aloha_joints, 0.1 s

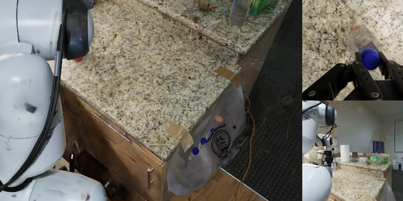R joints 28 22 20 -97 -7 118 51, 459 466 171, -1 0 -100, 0 100 0, 31. Camera -9 -287 882, 45 37 -81, 64 -77 0
[0.492, 0.381, 0.341, -1.701, -0.130, 2.065, 0.889, 0.36]

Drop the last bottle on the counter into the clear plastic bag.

[0.488, 0.367, 0.343, -1.693, -0.123, 2.042, 0.883, 0.00]
